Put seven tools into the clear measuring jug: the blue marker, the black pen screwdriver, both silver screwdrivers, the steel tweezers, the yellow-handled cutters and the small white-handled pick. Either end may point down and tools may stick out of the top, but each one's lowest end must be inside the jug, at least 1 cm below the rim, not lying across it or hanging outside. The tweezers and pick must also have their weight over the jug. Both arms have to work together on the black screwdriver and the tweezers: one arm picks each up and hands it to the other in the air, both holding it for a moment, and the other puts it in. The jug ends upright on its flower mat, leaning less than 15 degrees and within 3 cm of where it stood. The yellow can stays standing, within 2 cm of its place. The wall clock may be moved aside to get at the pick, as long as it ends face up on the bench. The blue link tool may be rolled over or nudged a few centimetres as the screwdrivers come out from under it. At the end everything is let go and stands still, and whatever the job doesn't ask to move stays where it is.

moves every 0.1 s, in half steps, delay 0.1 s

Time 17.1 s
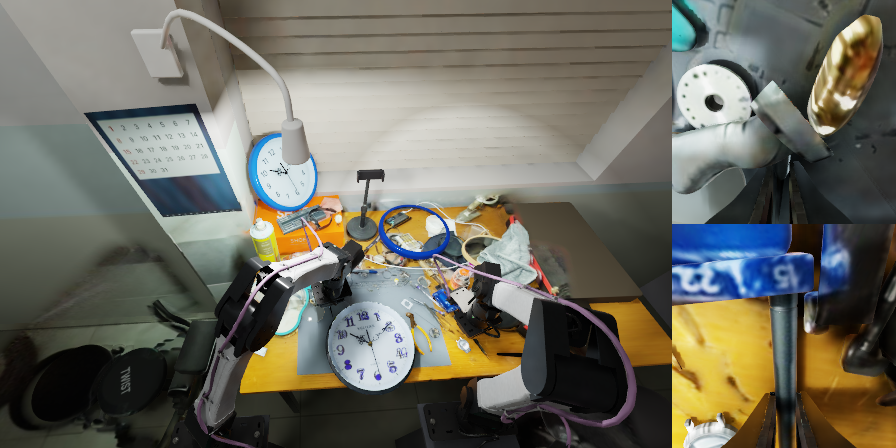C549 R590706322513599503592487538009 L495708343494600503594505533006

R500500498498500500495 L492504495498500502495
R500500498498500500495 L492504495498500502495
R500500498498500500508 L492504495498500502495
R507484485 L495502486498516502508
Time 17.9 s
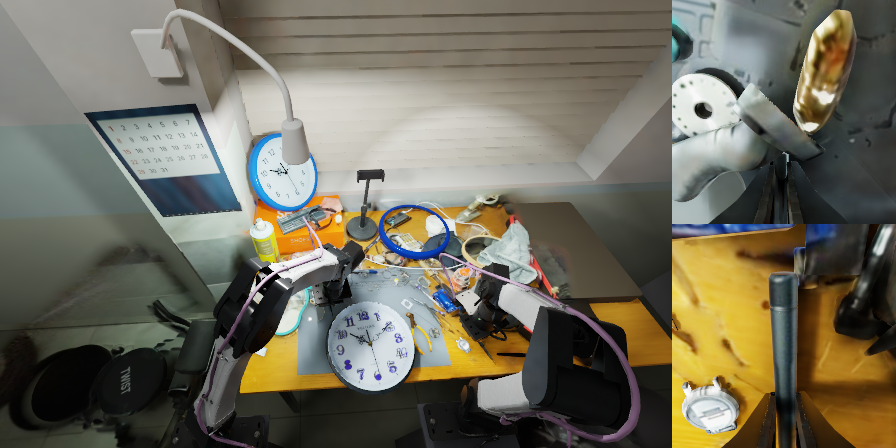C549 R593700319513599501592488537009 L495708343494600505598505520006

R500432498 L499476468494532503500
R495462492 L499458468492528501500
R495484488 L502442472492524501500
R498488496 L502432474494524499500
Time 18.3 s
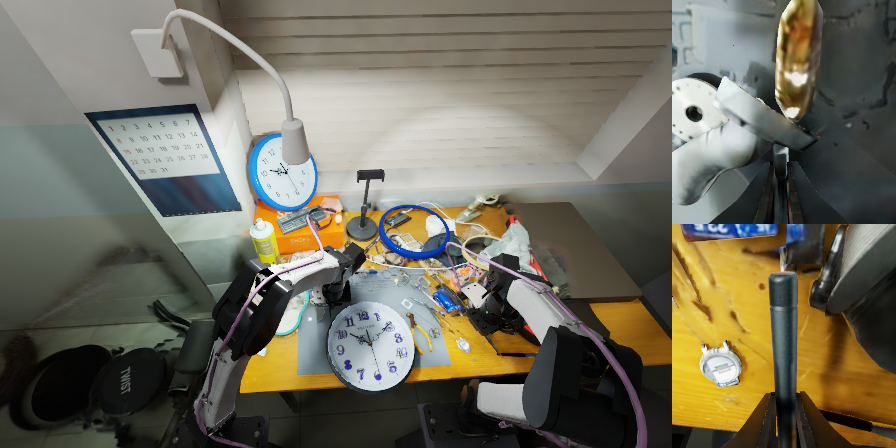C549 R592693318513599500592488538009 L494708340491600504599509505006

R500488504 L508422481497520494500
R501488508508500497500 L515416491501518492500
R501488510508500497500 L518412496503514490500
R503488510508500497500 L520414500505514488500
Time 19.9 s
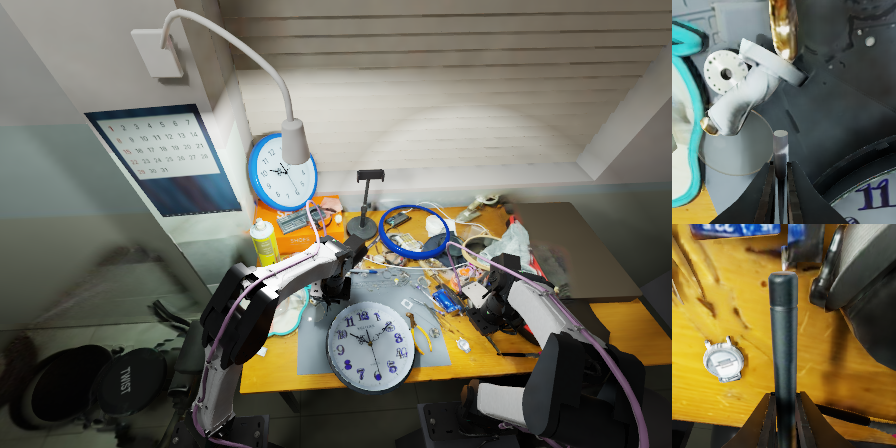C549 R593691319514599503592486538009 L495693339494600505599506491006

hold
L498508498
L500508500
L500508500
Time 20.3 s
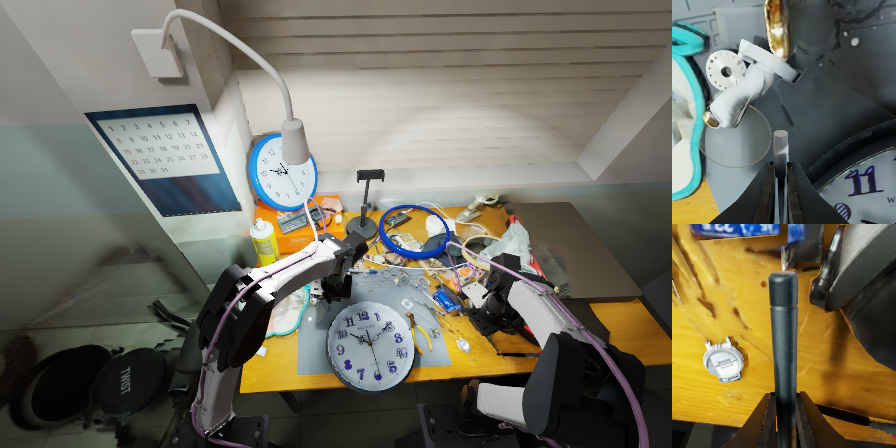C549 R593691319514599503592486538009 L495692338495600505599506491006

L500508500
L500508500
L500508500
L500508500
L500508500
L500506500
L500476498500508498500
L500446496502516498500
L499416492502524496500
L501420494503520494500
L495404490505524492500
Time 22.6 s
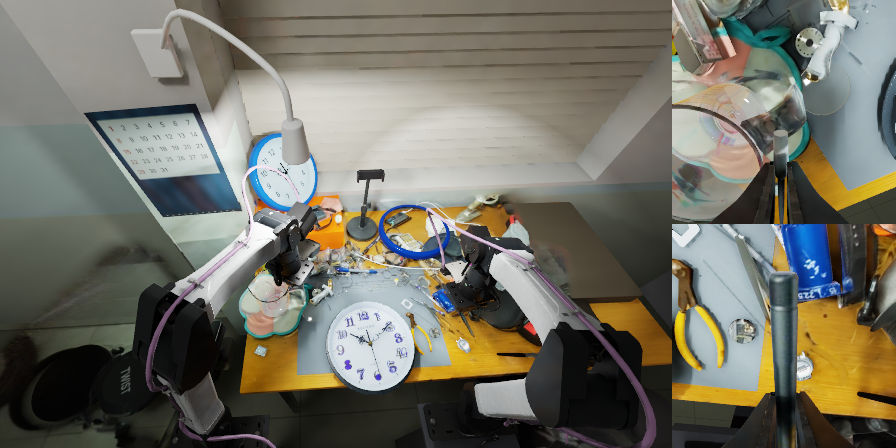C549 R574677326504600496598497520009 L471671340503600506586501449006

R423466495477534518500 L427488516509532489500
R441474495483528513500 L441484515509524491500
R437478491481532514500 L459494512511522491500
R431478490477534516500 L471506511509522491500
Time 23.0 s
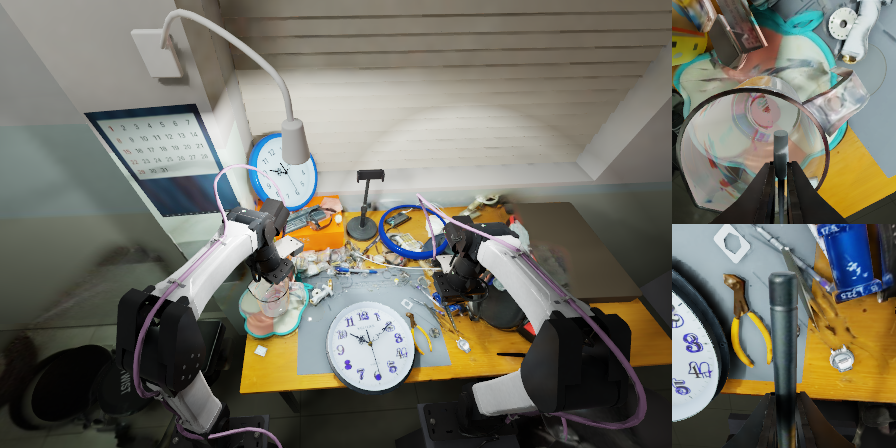C549 R563671328496599489600505506009 L459672342506600506580499439006

R421476497477534518500 L473514508509520491500
R416476501477536518500 L477532512509512491500
R412478500475538518500 L491550511509508491500
R418482499475538518500 L503554510511506491500
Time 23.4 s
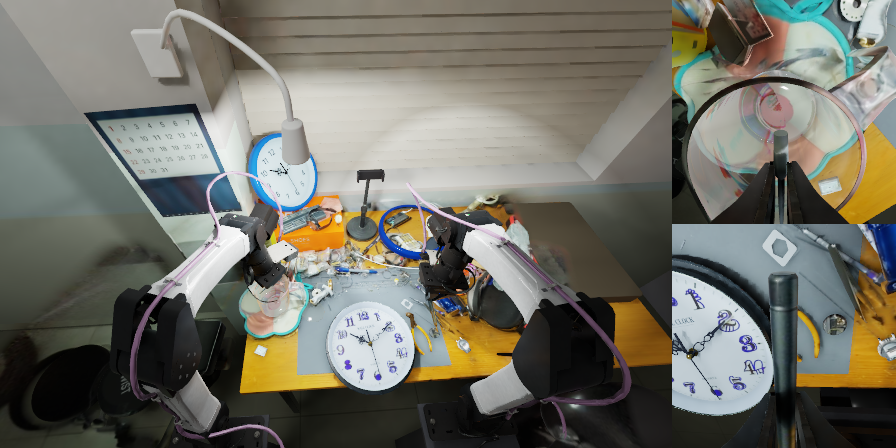C549 R552668331487598485599512493009 L455679341507600504576497435006

R418486499477538518500 L505558514511502493500
R418488501475540518500 L506564520513500493500
R416488503477538518500 L504570520511500493500
R412488508477538518500 L504550520509500493500
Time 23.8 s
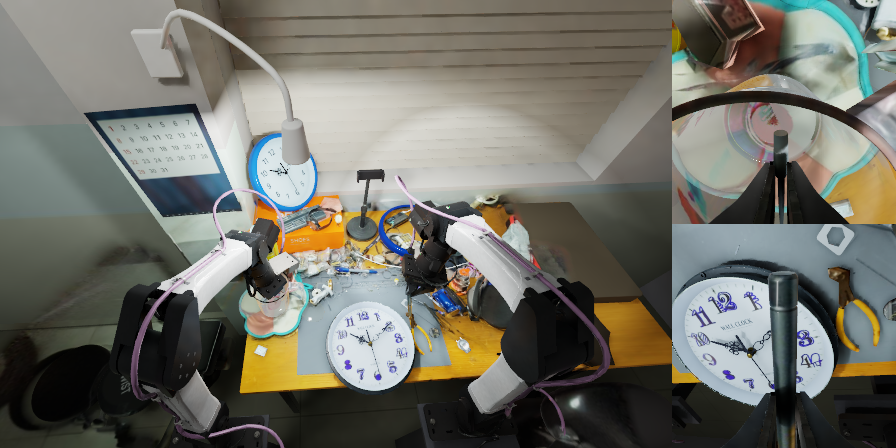C549 R539666333477595481595518476009 L455690340508600505575497434006

R408488508478538520500 L504524520509500493500
R415490511480536520500 L504500520509500493500
R411490516480538520500 L503496514507500493500
R413490517480538520500 L503496508504500496500
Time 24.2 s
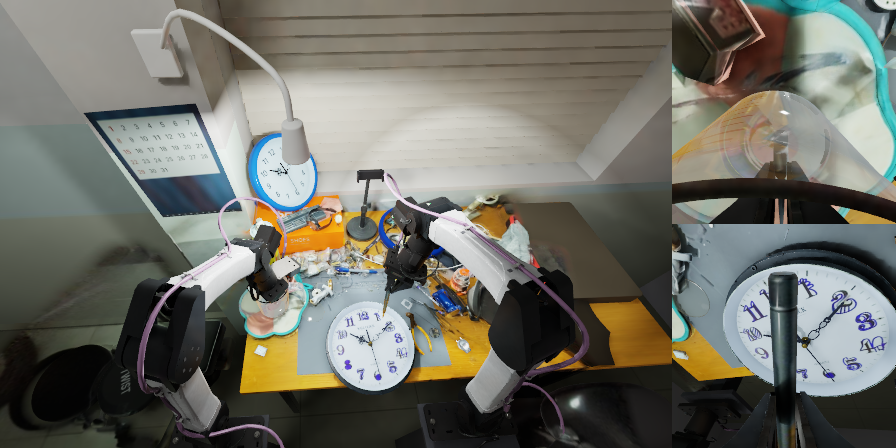C549 R527664335466591478588523459009 L456694342509599507575498433006

R415490519481534518500 L501498506
R439494513485526515500 L500498504
R447494513487522513500
R455496510489520511500
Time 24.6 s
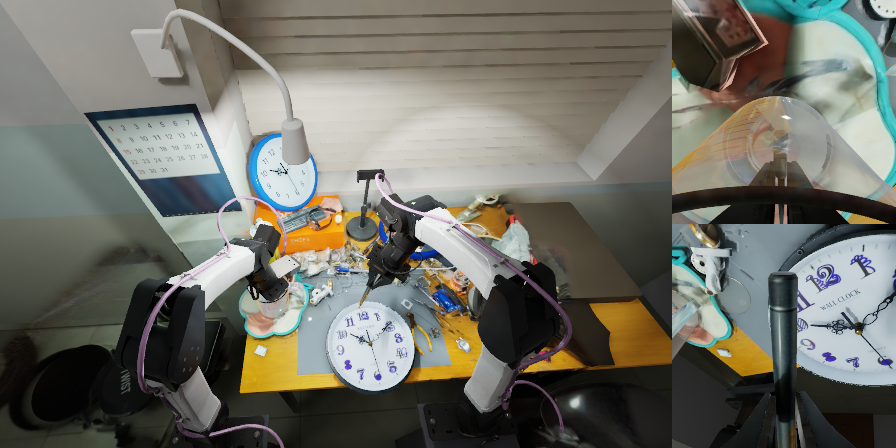C549 R517663337458588478580525446009 L456694343510599509575498434006

R453496510489518511500
R457496510491516511500
R463496511491512509500
R469498511493510509500
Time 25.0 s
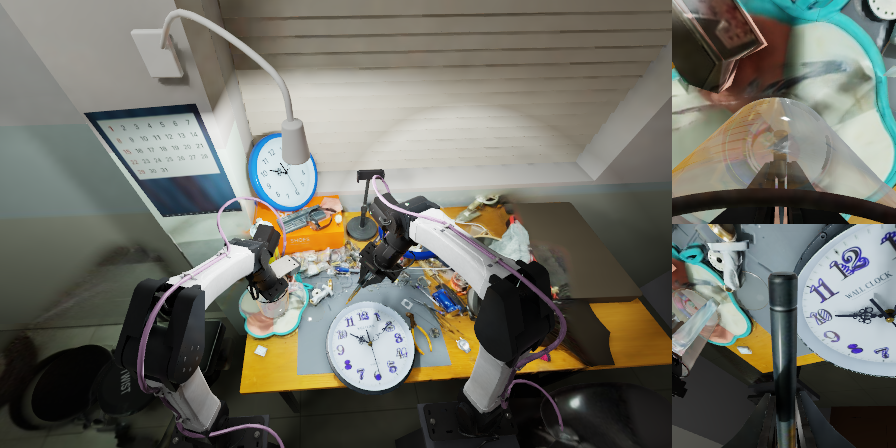C549 R512663338453586478575526439009 L456694342511599508575498434006

R471498511493510509500
R472500506493508509500
R472500506493508509500
R476500506495506506500
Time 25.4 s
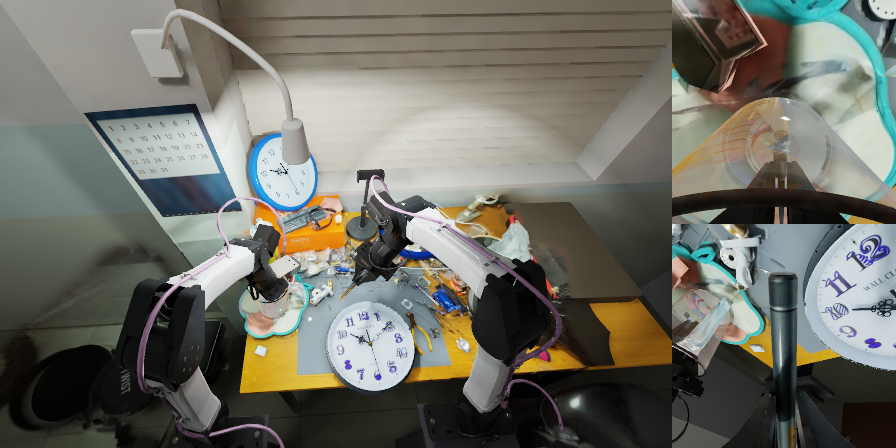C549 R509662339451584479572526436009 L456694342511599508575498434006

R480500506497504506500
R486500505497502506500
R488500505496500504500
R490502503
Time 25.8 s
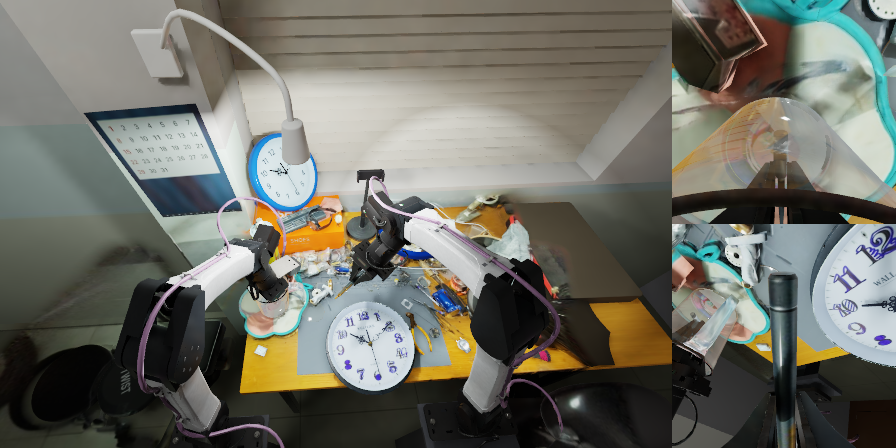C549 R508662340449584479571526434009 L456694342511599508575498434006

R492502503
R494502499
hold
hold
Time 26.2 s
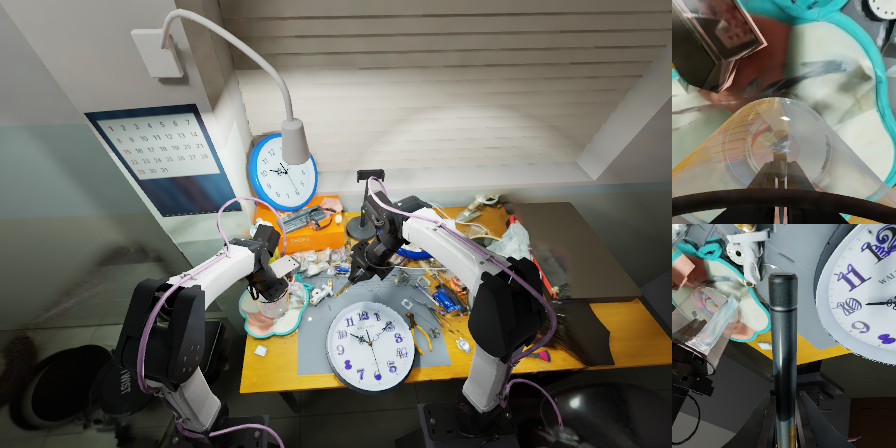C549 R507662340448583478570526434009 L456694342511599508575498434006

hold
hold
hold
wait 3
L498500498500498500514
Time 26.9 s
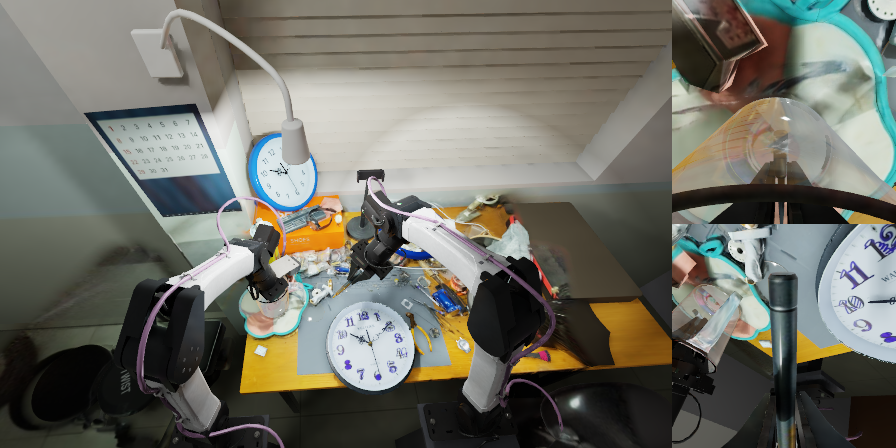C549 R507662340448583478570527434009 L456693342511599509575498434006

L500500498500498500510
L500500500500500500505
hold
hold
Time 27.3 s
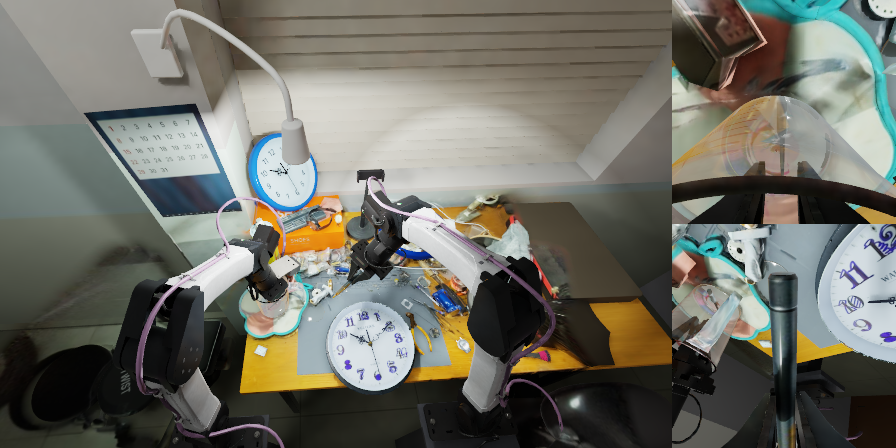C549 R507662340448583478570526434009 L456693342511599509575498434017

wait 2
L498456498
L494414495
L494372495
L493354493
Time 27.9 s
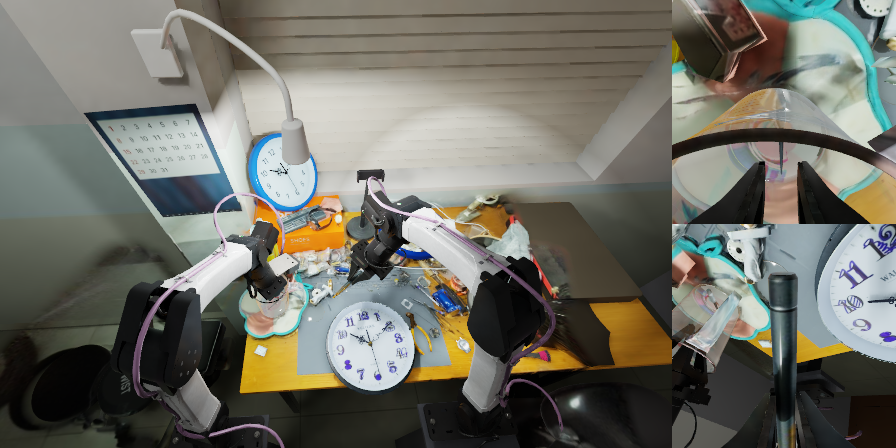C549 R507662340448583478570526434009 L456684343511599510575499434017

L510376471509500493500
L528406451513502487500
L547438440520502480500
L564458446526504476500
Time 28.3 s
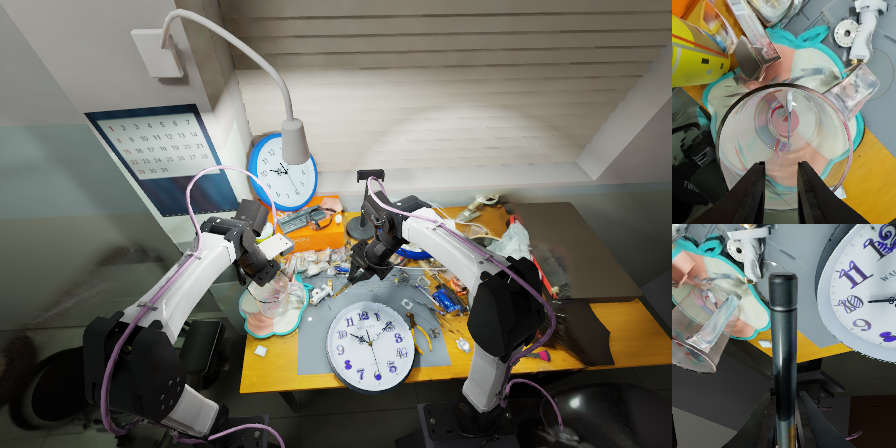C549 R507662340448583478570526434009 L457665339515596522575503434017

L575472457532502471500
L576470473537500469500
L579468485543498468500
L579464489545498466500
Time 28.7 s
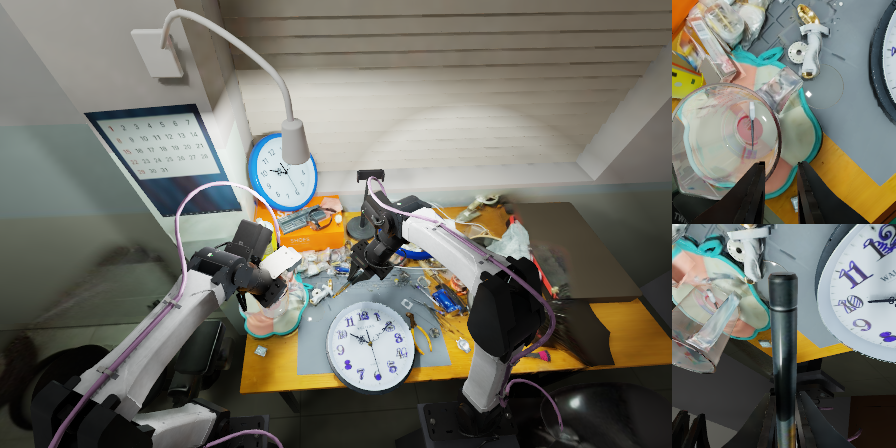C549 R507662340448583478570526434009 L467662329527590535573505432017

L580464493547498466500
L576464495547496466500
L574464498549494466500
L574462500549492464500
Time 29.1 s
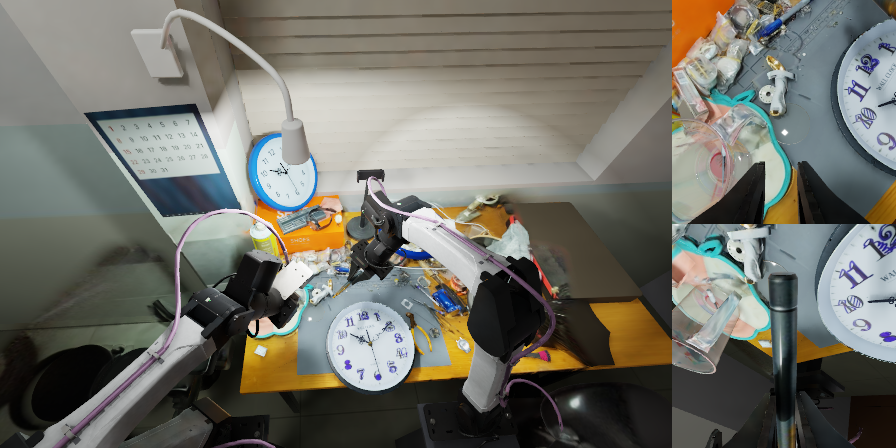C549 R507662340448583478570526434009 L478660322541576550571508430017

L553464511538490473500
L547460514538490473500
L545460512536490473500
L546466502536492473500
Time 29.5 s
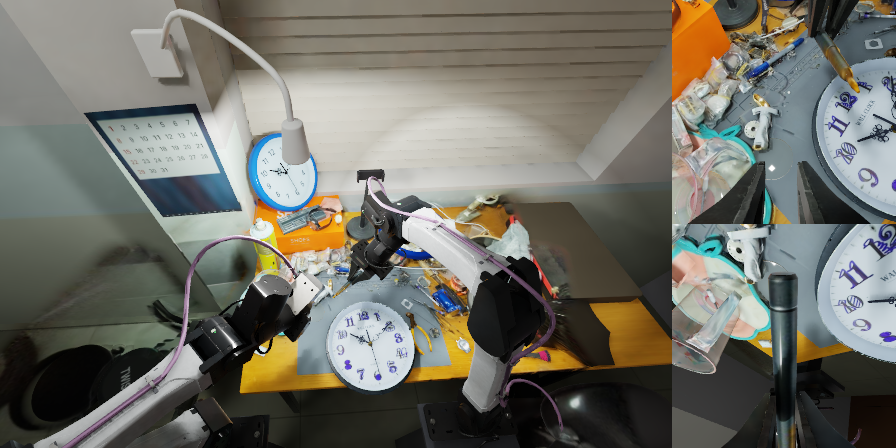C549 R507662340448583478570526434009 L485659320547563561572512432017

L535466507526492478500
L529464514524490478500
L527464512524492480500
L528472504523494482500
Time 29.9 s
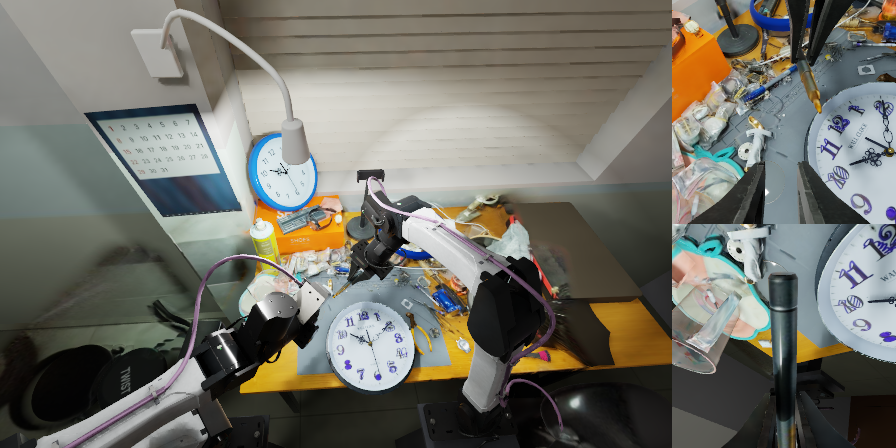C549 R507662340448583478570526434009 L490658319550554567574514434017

L526472502521496482500
L522470504519494482500
L522470504518494480500
L524472502519496482500
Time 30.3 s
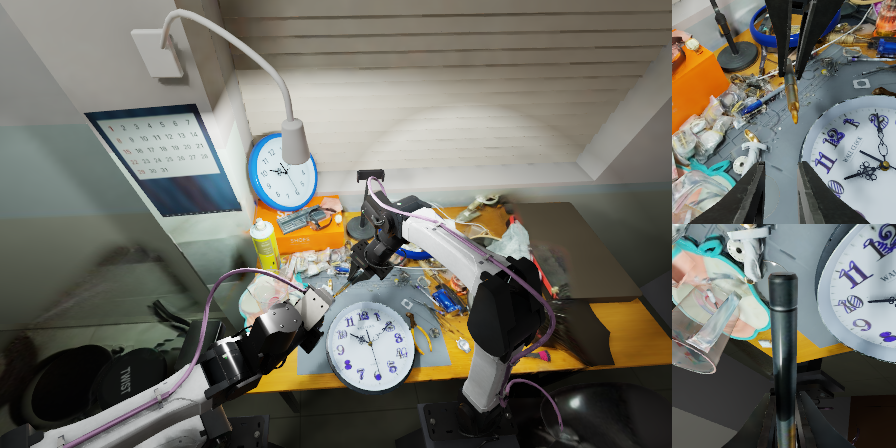C549 R507662340448583478570526434009 L493658318552548571574516435017

L518474504515496485500
L515474507513496487500
L511476509509496487500
L508480505507496489500
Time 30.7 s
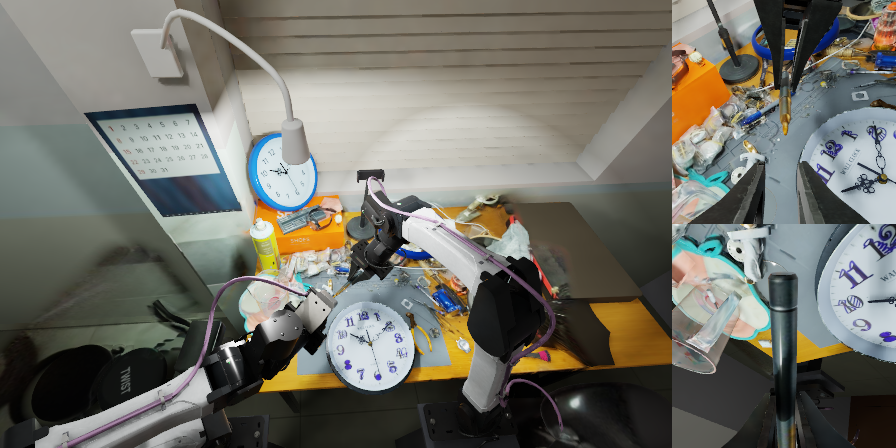C549 R507662340448583478570526434009 L494656318553543573575516436017

L508484503505498492500
L508486503505498492500
L506488503503498494500
L504492504
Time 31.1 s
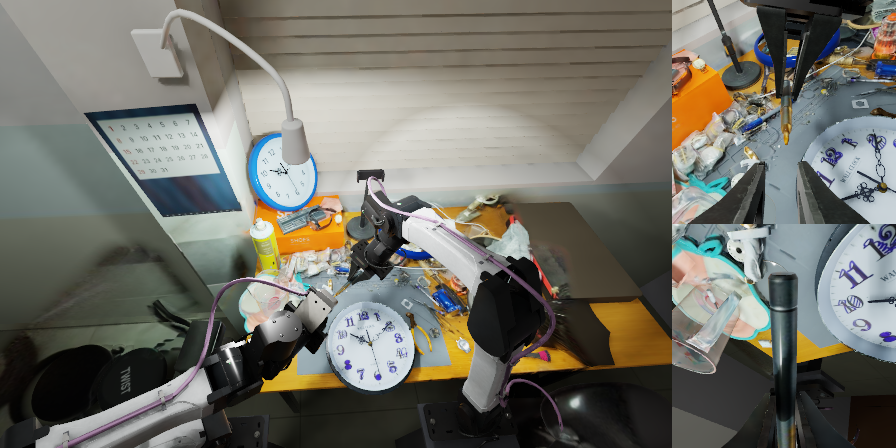C549 R507662340448583478570526434009 L495655318554540574576515437017

L504496502
hold
hold
hold
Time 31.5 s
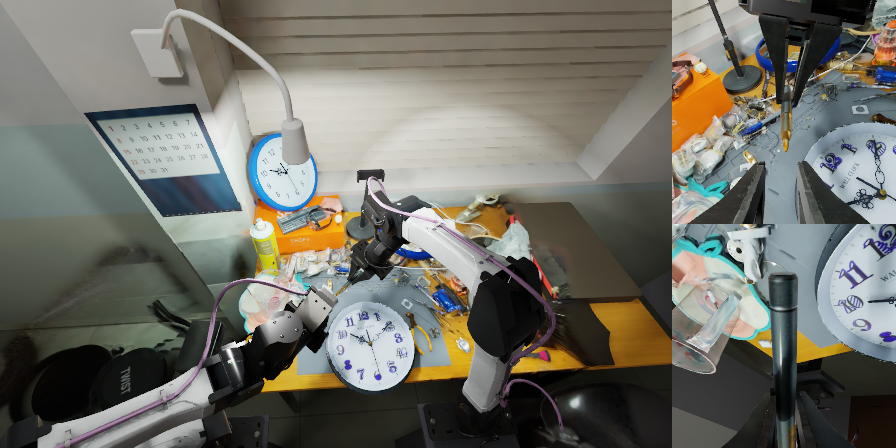C549 R507662340448583478570526434009 L495654318554539575576515437017

hold
L516512521500502500515
L527524538500502498515
L532524543502502498509
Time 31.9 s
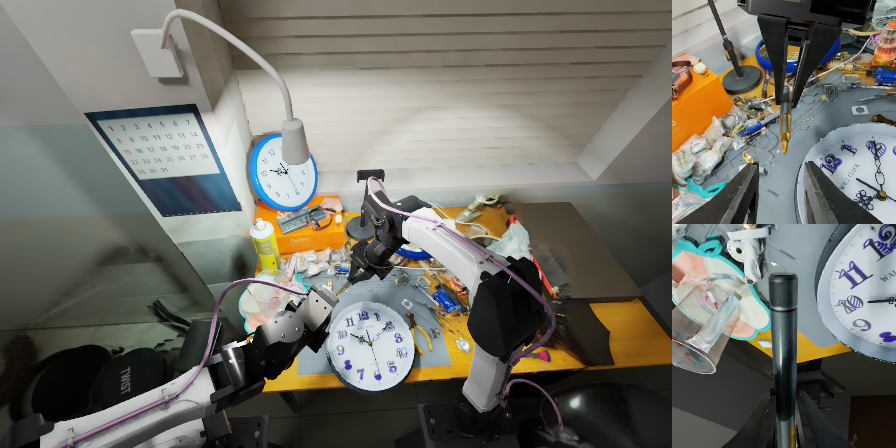C549 R507662340448583478570526434009 L497656320553540575577515438031

L532516541
L529498534505506494500
L527490532507506493500
L524488528507504493500
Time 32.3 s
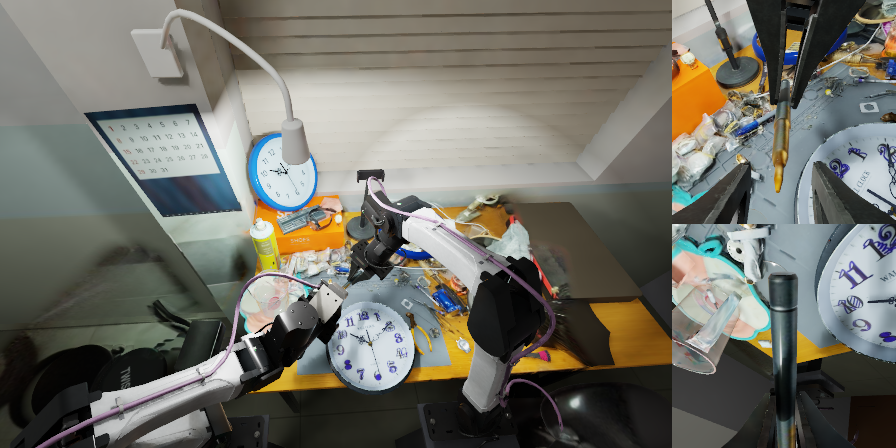C549 R507662340448583478570526434009 L500663326552542574577515438032

L522482524507504493500
L520480524507504493500
L518480525506504496500
L518482523506504497500
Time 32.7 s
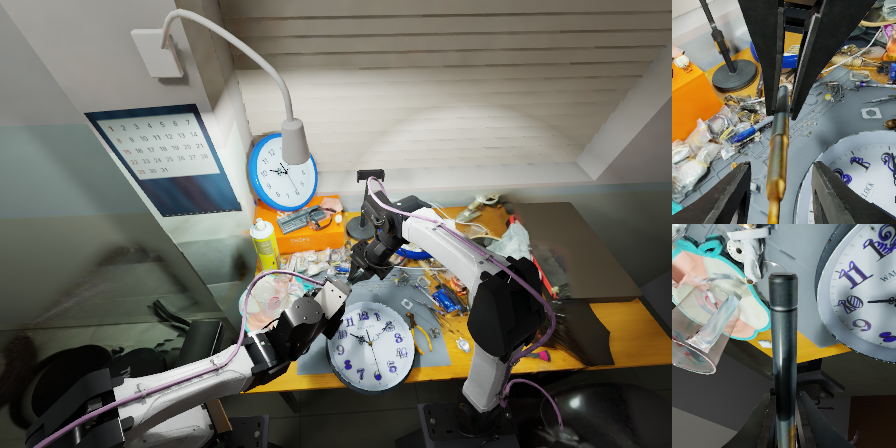C549 R507662340448583478570526434009 L503664329553541574577514438032

L516486521506504497500
L513486517504504498500
L509486513
L507482511
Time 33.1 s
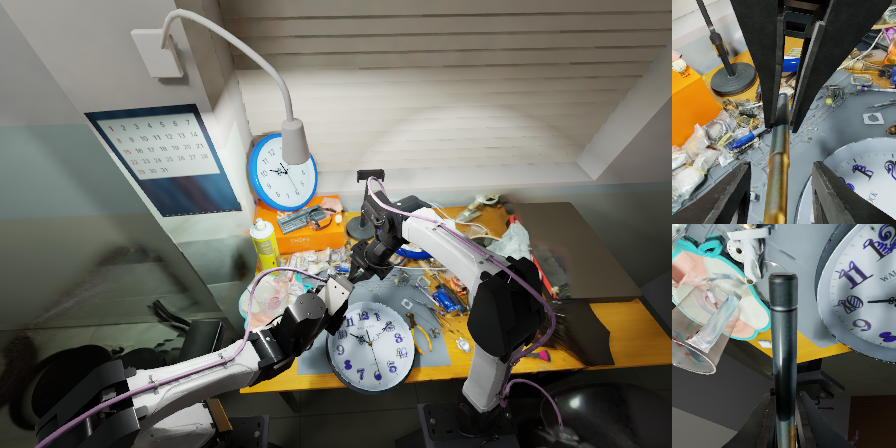C549 R507662340448583478570526434009 L504664330553541574577514437032

L507482509
L505486508
L505486508
L505488508
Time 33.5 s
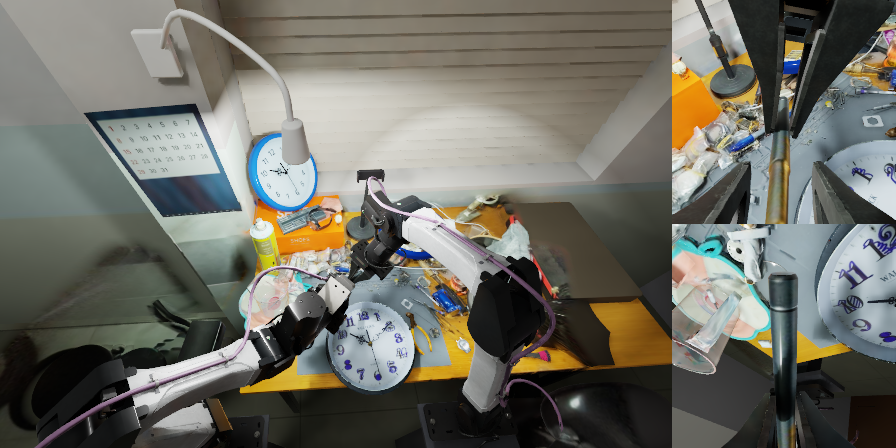C549 R507662340448583478570526434009 L504663331554540574576514437032

L504490506
L502494504
hold
hold
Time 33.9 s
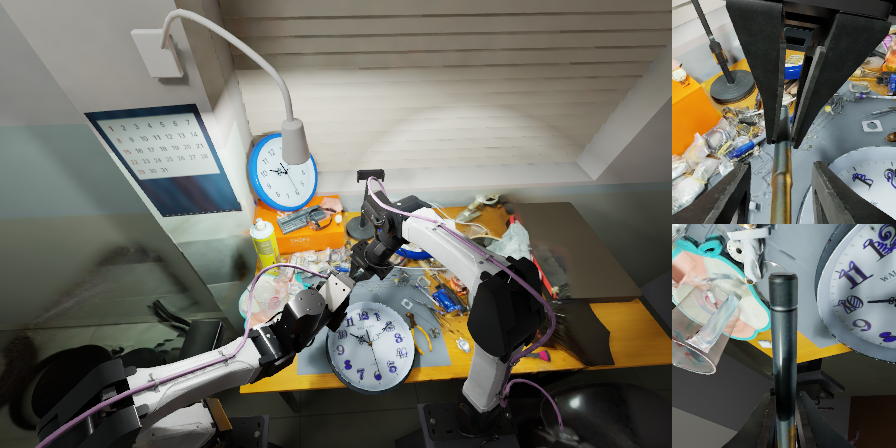C549 R507662340448583478570526434009 L505662332555539574576514436032

hold
L500498500500500500495
L500500500500498500495
L500500500500498500492
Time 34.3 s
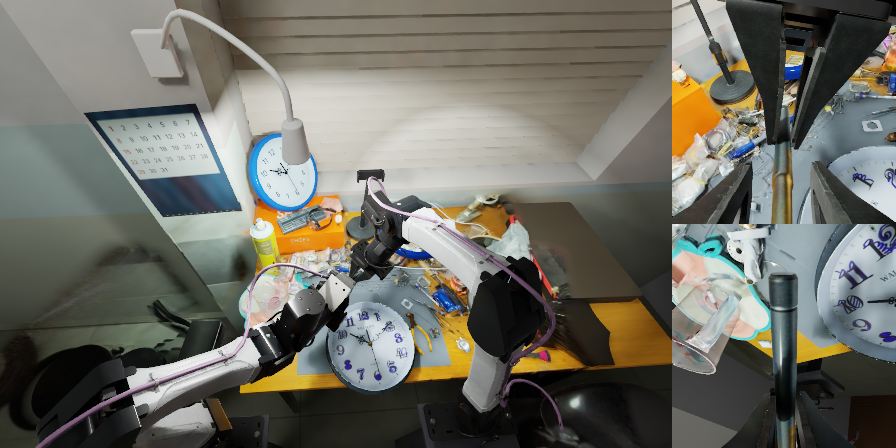C549 R507662340448583478570526434009 L505662332555539574576514436027

L500502500500500500492
L500502498500500500492
L500500498500500500492
L500500500500500500492
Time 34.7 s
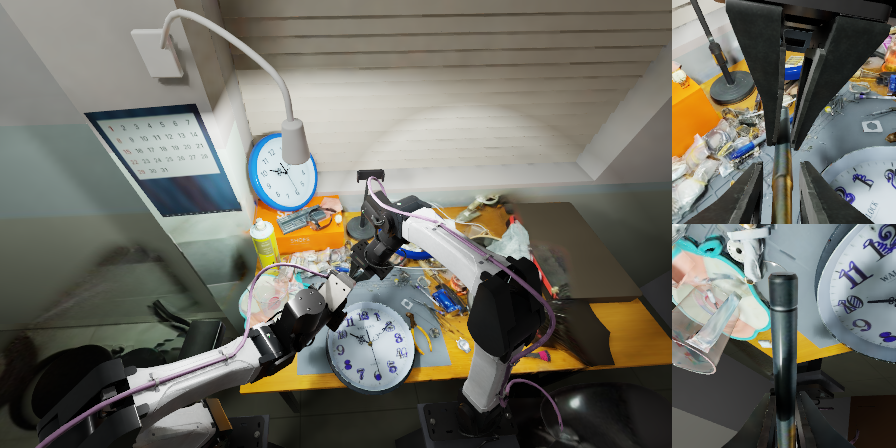C549 R507662340448583478570526434009 L505662332555539574576514436016

L500500498500500500493
L500500498500500500495
L500500500500500500495
L500500500500500500495
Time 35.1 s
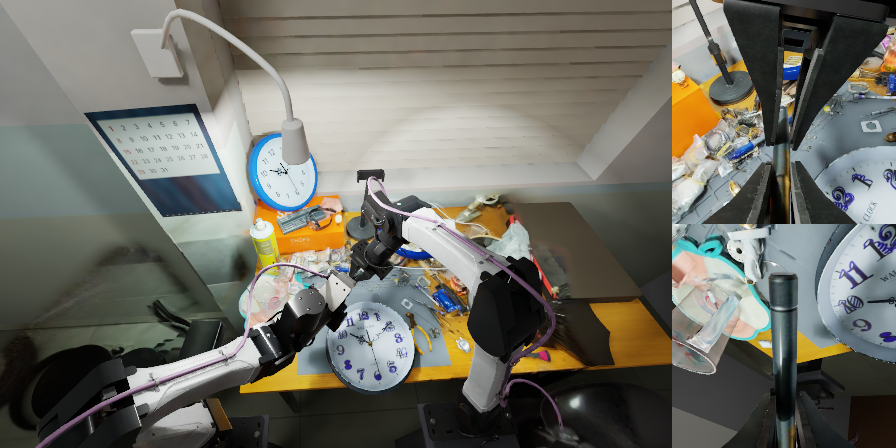C549 R507662340448583478570526434009 L505662332555539574575514436009

L498500500500500500495
L500500500500500500506
hold
hold
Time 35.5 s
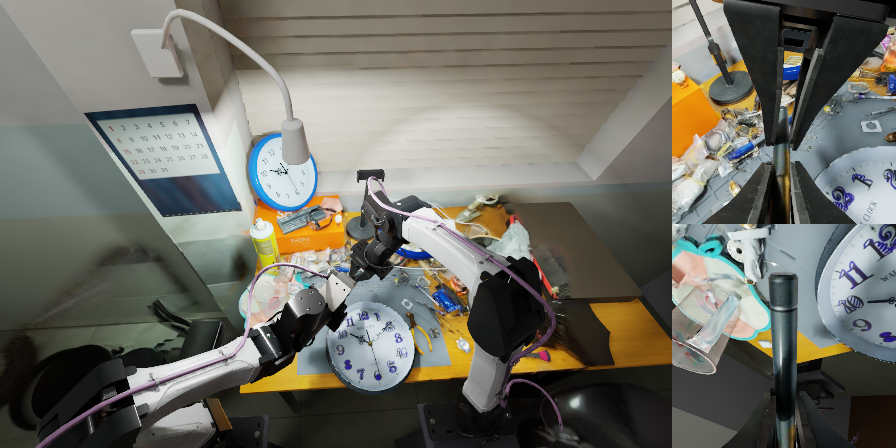C549 R507662340448583478570526434009 L505662332555539574575514436009

hold
R500500500500500500514
R502500500500500500513
R502500500500500500508
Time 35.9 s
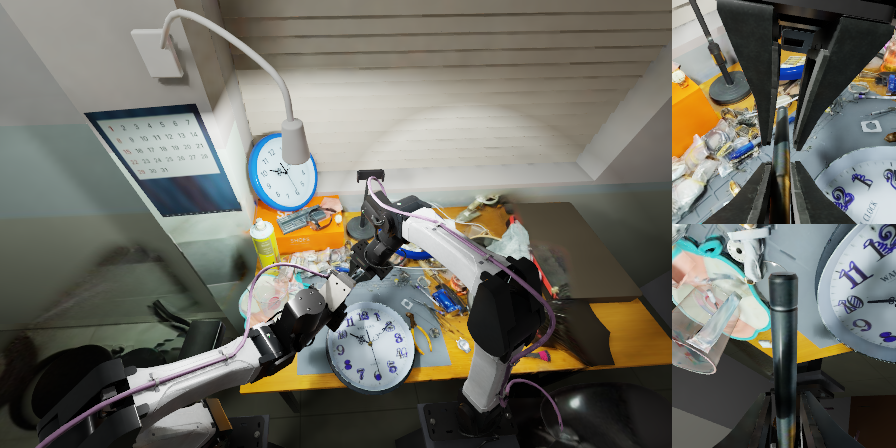C549 R507662340448583478570526434022 L505662332555539574575514436009

hold
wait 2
R522480504502498500500
R543458510504494498500
R555444511506490497500
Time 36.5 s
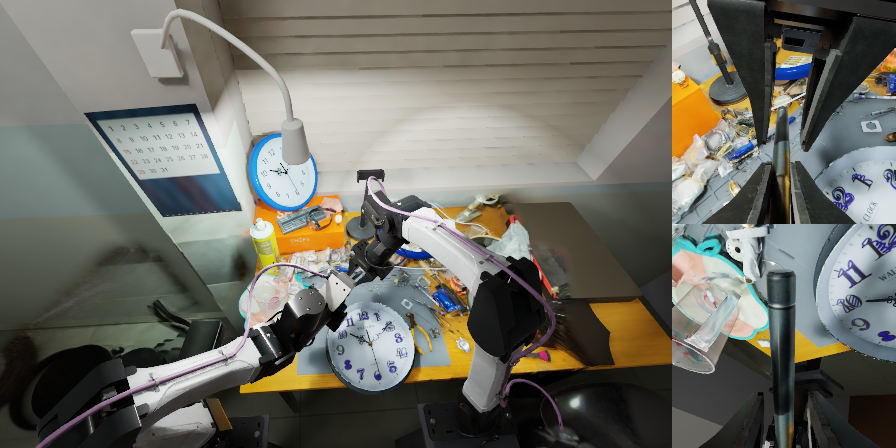C549 R508660340449583478571526435022 L505662332555539574575514436009

R563466507511482491500 L472488502490500505500
R565500490511472485500 L446474505481498512500
R559522481511470483500 L434466504475498514500
R557526481515468483500 L430464498471502517500
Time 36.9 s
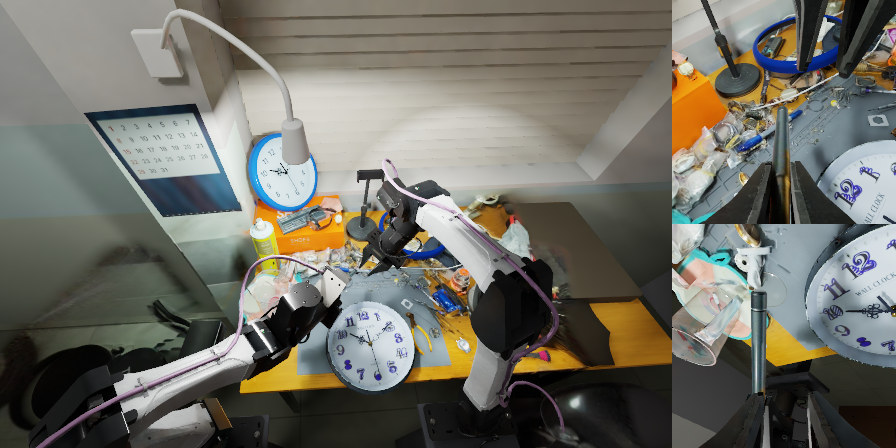C549 R517656342454587479578528445022 L498655335552543574578512438009

R561530483517466483500 L427486490462506523500
R557524487517468485500 L430508484460508526500
R561518489523466484500 L426512478456508526500
R563518487525464484500 L421512473456510526500
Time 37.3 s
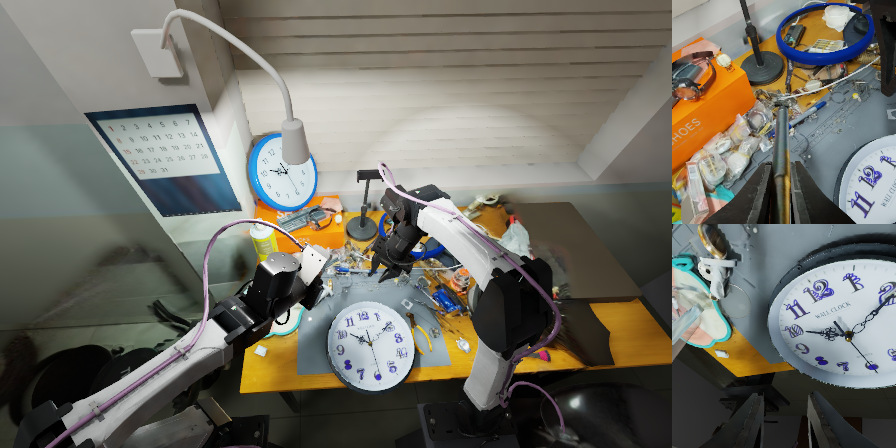C549 R523661341464591478587524457022 L488650337547556568578510438009

R555514487523468486500 L430510474460508522500
R556516495525468488500 L428510474458510522500
R558520499527464486500 L425520472454510524500
R552518498523470488500 L435524473458510522500
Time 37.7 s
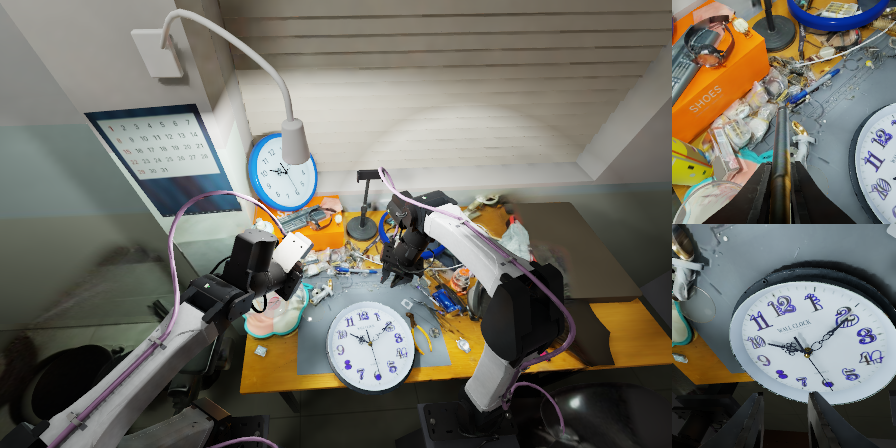C549 R531665338473594481594521473022 L475647338541570559578508438009

R554518499525466486500 L433524470458510520500
R556520501527464486500 L429524468454512520500
R550518500525468488500 L437520471459508516500
R554518501525468486500 L433520470457508518500
